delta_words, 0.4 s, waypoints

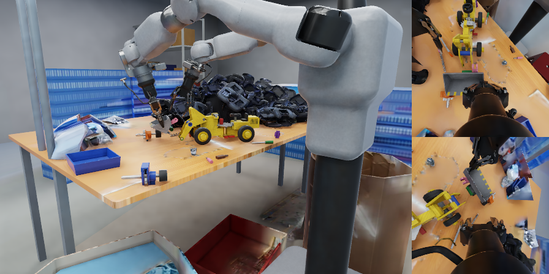R -138 172 1253, -39 92 0, -87 -38 32, 71. L -174 203 1056, 31 95 4, 25 -4 -97, 3. Camera 295, 0 23 97, 100 0 0

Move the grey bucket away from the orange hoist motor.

R right 0 tipaway 0 open 1 L right 2 up 30 near 26 tipaway 8 ccw 10 tipright 3 close 3
